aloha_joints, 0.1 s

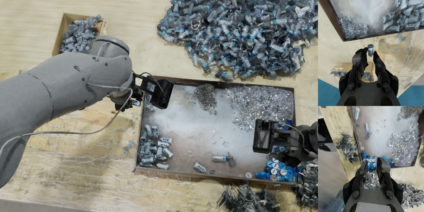R joints 22 -24 -15 -104 1 -46 67, 399 -243 133, 3 34 -94, 100 -10 0, 26. L joints -42 -83 66 -78 6 -42 -13, 500 134 89, 9 -10 -99, -98 16 -11, 13. Camera 194 18 890, 35 4 -94, 12 -99 0
[-0.732, -1.451, 1.146, -1.368, 0.104, -0.728, -0.226, 0.11, 0.387, -0.418, -0.255, -1.813, 0.009, -0.808, 1.165, 0.21]

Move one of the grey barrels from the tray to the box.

[-0.742, -1.408, 1.160, -1.377, 0.105, -0.704, -0.229, 0.00, 0.387, -0.418, -0.255, -1.813, 0.009, -0.808, 1.165, 0.23]
